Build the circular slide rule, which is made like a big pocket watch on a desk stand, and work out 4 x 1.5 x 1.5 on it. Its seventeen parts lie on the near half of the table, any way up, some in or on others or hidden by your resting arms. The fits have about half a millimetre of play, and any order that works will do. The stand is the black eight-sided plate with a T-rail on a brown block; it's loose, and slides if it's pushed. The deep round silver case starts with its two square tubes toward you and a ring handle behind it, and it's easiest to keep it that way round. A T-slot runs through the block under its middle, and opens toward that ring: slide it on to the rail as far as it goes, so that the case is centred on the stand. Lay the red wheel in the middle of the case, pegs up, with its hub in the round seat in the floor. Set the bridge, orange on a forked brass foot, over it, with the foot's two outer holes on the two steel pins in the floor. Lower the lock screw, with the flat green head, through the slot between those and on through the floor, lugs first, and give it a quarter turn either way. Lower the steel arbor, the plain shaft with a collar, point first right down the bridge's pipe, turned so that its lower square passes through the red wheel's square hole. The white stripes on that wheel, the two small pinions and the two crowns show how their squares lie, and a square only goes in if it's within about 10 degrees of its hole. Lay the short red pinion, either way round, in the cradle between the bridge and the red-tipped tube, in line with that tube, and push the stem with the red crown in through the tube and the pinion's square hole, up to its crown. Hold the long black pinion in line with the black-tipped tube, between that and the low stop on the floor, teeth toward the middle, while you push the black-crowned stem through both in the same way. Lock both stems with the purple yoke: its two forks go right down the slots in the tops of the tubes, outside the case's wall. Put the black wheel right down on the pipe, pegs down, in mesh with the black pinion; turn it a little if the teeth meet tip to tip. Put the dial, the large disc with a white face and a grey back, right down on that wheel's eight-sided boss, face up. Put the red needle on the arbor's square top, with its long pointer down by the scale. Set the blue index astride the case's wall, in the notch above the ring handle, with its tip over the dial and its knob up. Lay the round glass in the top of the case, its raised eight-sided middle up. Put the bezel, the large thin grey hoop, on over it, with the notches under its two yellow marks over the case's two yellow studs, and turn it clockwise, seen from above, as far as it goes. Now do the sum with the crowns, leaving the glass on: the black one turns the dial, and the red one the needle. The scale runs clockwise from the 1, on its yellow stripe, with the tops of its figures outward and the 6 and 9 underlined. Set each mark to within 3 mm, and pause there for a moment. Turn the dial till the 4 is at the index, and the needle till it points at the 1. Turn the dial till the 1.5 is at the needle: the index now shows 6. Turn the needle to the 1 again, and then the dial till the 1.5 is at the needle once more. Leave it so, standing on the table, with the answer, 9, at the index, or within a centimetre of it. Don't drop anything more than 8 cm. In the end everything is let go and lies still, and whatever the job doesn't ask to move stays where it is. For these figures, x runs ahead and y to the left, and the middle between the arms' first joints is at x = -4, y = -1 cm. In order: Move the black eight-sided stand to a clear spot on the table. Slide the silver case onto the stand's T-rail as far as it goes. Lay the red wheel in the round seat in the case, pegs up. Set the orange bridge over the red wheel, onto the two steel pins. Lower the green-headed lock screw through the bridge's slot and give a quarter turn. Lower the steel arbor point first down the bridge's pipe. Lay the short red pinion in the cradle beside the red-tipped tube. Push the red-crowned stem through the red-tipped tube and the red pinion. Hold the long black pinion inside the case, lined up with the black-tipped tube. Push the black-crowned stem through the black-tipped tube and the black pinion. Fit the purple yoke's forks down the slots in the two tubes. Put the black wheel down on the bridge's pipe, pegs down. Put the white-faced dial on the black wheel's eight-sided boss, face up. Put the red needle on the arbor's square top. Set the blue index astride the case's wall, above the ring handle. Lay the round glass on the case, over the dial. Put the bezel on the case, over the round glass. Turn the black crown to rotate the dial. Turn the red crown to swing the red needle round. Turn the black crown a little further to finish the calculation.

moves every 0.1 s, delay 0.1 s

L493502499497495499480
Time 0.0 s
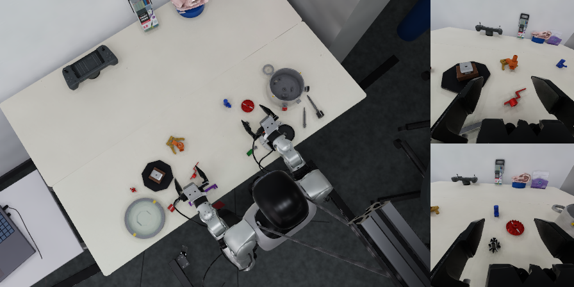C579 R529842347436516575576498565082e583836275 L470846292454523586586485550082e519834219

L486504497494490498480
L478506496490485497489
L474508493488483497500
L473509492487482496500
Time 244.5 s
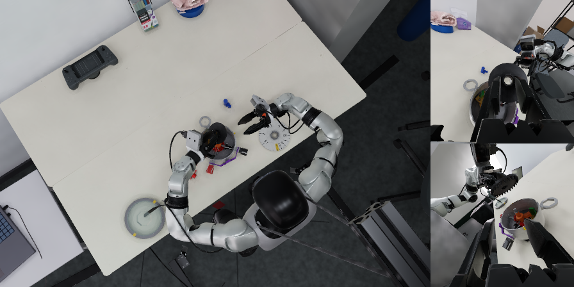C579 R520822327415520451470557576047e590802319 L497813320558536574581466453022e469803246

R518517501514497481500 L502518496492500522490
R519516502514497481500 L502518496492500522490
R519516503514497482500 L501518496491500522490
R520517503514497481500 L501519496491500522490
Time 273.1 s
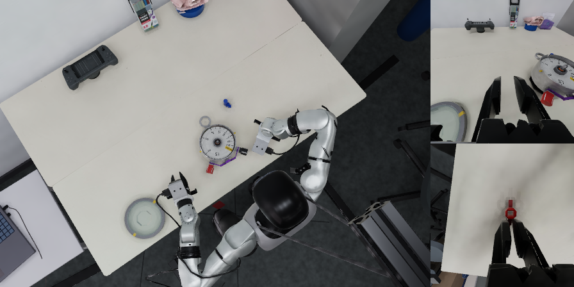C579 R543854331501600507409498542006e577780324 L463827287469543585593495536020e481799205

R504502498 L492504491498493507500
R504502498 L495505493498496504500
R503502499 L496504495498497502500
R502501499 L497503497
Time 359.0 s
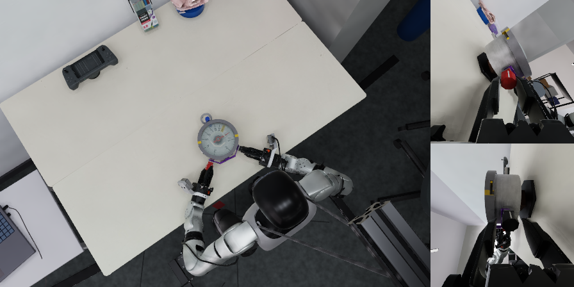C579 R521845313405501530507598517040e602826281 L492845297532501595550415484024e482818217

R500499499562500481500 Le505504498
R500499499563500481500 Le505504497
R500499498563500481500
R500501498562500481500
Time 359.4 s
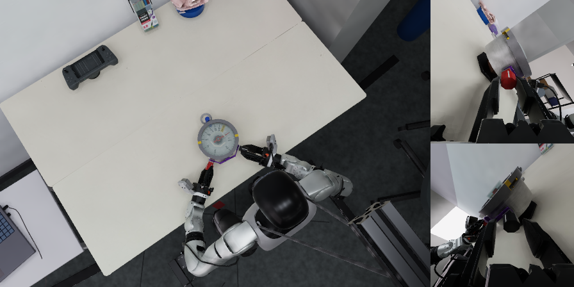C579 R521845314405502531526557578040e602827280 L492845297532501595550415484024e483818217

R500500497562500481500
R499500497541499488500
R499499496520499494500
R499500499505500499477
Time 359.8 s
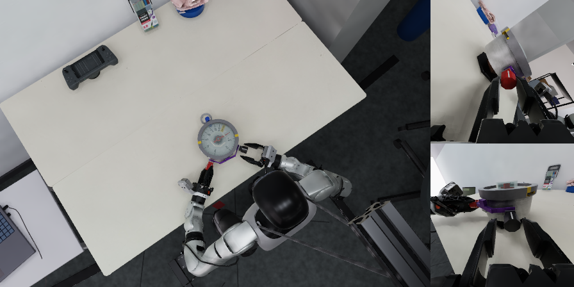C579 R521845313405501531531505595040e602827280 L492845297532501595550415484024e483818217

R500500499501500500477
R500500499500500501487
R500500498500499500494
R500499498500499500494
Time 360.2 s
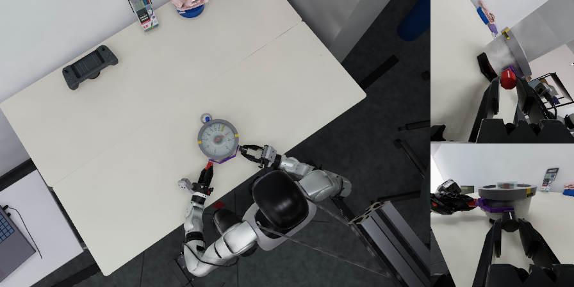C579 R521845314405501532532504595024e601827280 L492845297532501595550415484024e483818217

R499499498500499500494
R499500498478499507504e499501496
R499500498456499514500
R500499499441499519500
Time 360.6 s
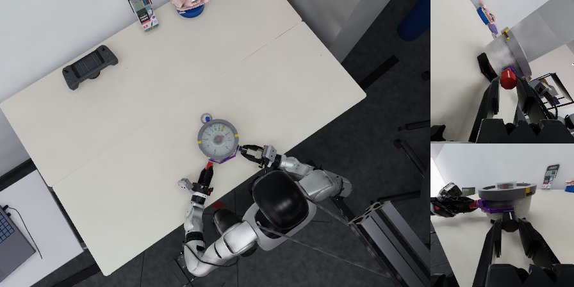C579 R521845313405501531531525592024e602827280 L492845297532501595550415484024e483818217

R500500499437499520500
R500500499436499520500
R500500499436499520500 Le505504498
R500500499436499520500 Le505504498
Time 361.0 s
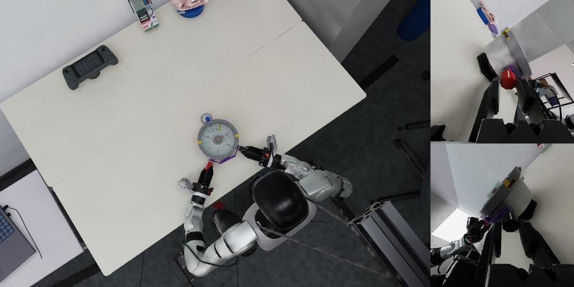C579 R521845313405501531516586548024e602827280 L492845297531500595550415484024e483819217

R500500499436498520500
R499500498457498513500
R500500499479499506500e497503496
R500500499494499501500e497503494
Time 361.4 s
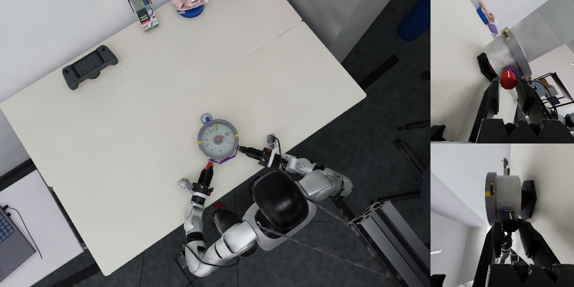C579 R521844313405500530500600498024e602827280 L492845297532501595551415484024e484819216

hold
hold
hold
hold
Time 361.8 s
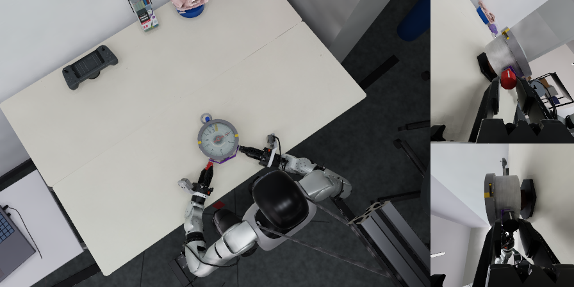C579 R521844313405501530499600494024e602827279 L492845297532501595551415484024e484819216

hold
hold
hold
hold
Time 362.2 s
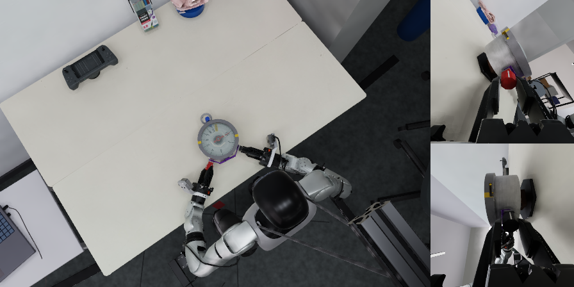C579 R521844313404501530499600494024e601827279 L492845297532501595551415484024e484819216

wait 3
R499501499511500497500
R499501499521500494500
R500500500518500494500
R501499501509500497500 L499500501
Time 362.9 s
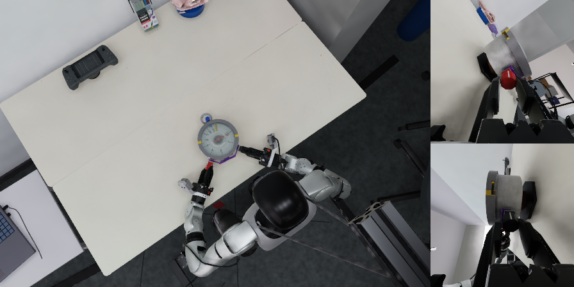C579 R521844313404500529504599510024e601827279 L492845297532501595551415484024e484820216

R501499501503500499518e498502496 L499500501500500500519
R500499501501500500518e498502495 L499500501500500500519
R501499504502502500512 L498502500499499501512
R502499505 L496505499
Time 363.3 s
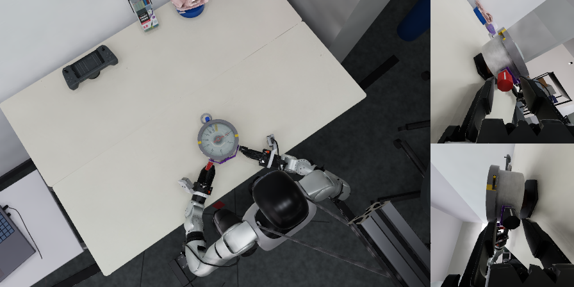C579 R520844312404501528504599511041e601828278 L493844297533498594550415481042e484820217

R502499505 L497505499
R502499504 L497504499
R501499503 L498503499
R507499499 L497502492
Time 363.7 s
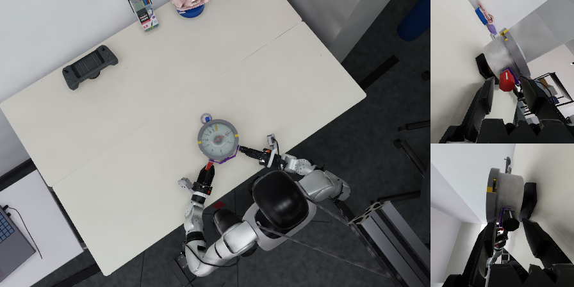C579 R521844313404501529505599512041e601827277 L492844297532500595551415483042e484819216

R514499496 L495501486
R519499494 L494499481
R518497495 L494497482
R516497495 L494496485
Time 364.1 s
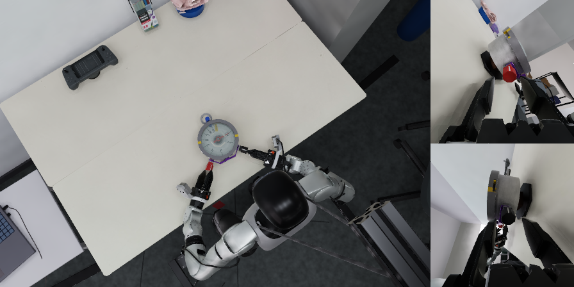C579 R526845312405501530506599513041e604825276 L491846292532502595551416485042e484817214

R511497496 L496496490
R509498497 L496497491
R507498498e501499491 L496499492e505500494
R508499497e500499490 L496499492e505500494
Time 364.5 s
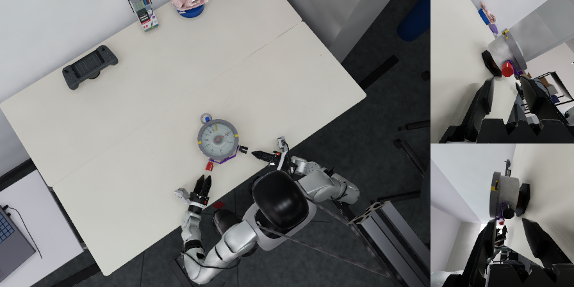C579 R531844310405501530505599513041e607823274 L489845288531501595551415484042e484815211

R508499497 L496499492
R508500497 L497499491
R508500497 L497500491
R506500498 L498500494
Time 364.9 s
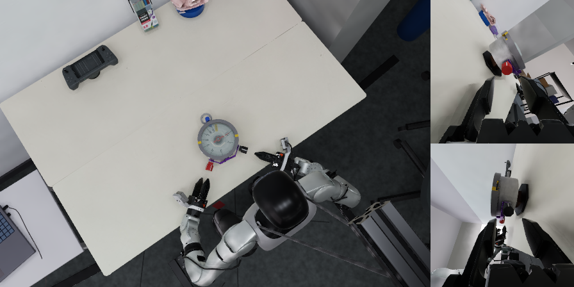C579 R533844310405500530504599513041e607822271 L488845285532500595551415484042e485815209

R503500499 L499500497
hold
hold
hold
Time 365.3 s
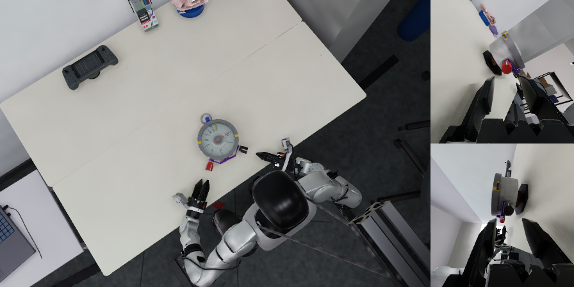C579 R534844309405500530504599513041e608821271 L488845284532500595551415483042e485814209

hold
hold
hold
hold
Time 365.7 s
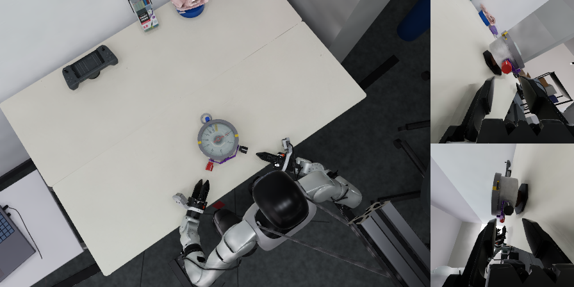C579 R534844309404500530504599513041e608821271 L488845284532500595551415483042e485814209

hold
hold
hold
hold
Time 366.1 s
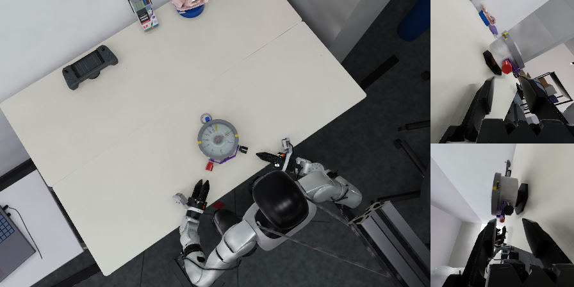C579 R534844309404500530504599513041e608821271 L488845284532500595551415483042e486814209

hold
hold
hold
hold
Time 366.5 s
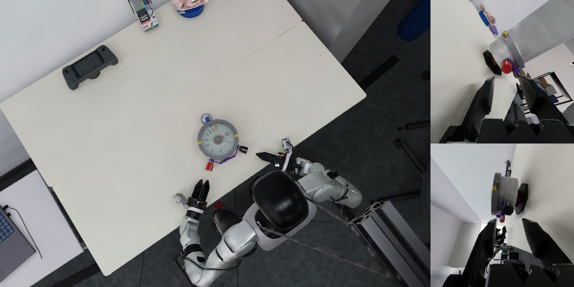C579 R534844309404500530504599513041e608821271 L488845284532500595551415483042e486814209

done
